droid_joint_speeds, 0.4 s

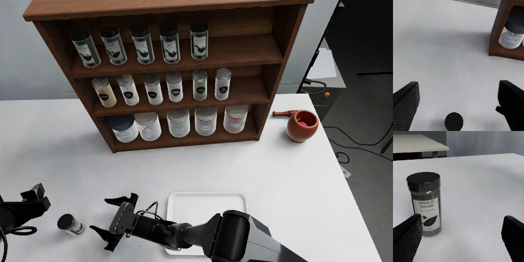R joints 74 142 -79 -3 -52 2, 233 277 72, 35 93 -11, 94 -35 -2, 74. L joints 23 41 -54 0 57 0, 207 362 313, 78 18 -60, 23 -97 1, 74. Camera 9 -3 778, 58 -2 -81, -6 -100 -2

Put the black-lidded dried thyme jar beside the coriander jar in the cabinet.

[0.05, 0.10, -0.19, -0.11, 0.05, 0.05, 0.26, 0.00, 0.00, 0.00, 0.00, 0.00, 0.00, 0.26]
